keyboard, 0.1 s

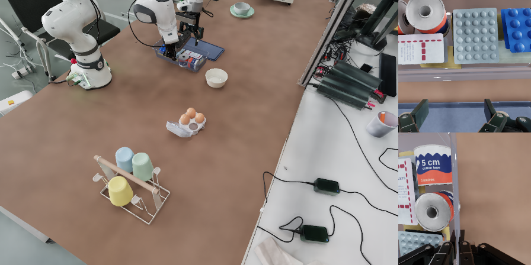R -104 769 1055, 10 98 18, -48 21 -85, 7. L -20 772 1207, -10 97 -20, -87 2 50, 80. Camera 848, 3 81 59, 100 -4 0

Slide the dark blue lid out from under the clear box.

R> x7 L> f6 x1
